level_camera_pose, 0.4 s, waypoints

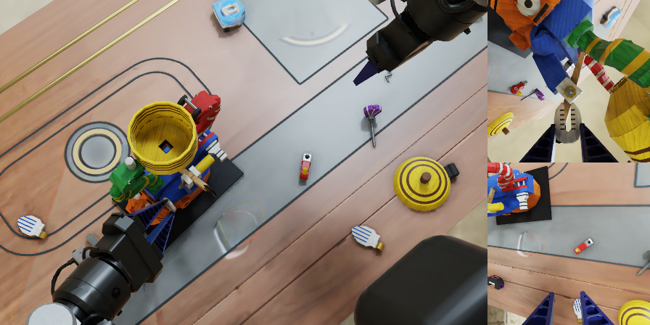R 182 927 475, -50 87 -7, 66 43 62, 24. L -125 1047 298, 43 44 79, -43 -67 61, 23. Camera 1201, 0 94 34, 100 0 0
R545732369450587493566543562024 L469762325543544579457433561023

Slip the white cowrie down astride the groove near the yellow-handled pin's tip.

R545732369450586493565543562022 L473761328542542581448438559000
